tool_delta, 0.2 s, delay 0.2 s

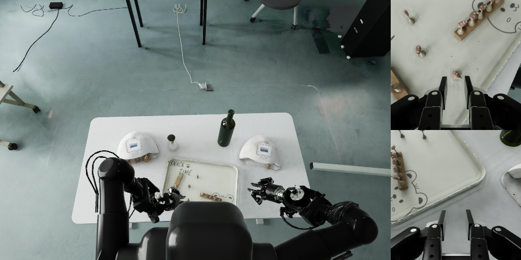R 268 1143 295, -52 76 38, 59 0 81, 29. L -54 1177 244, 41 88 23, 49 0 -87, 25. Camera 1235, 0 88 47, 100 0 0

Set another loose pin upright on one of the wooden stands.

R500500500500500500501 L499501533499500500501
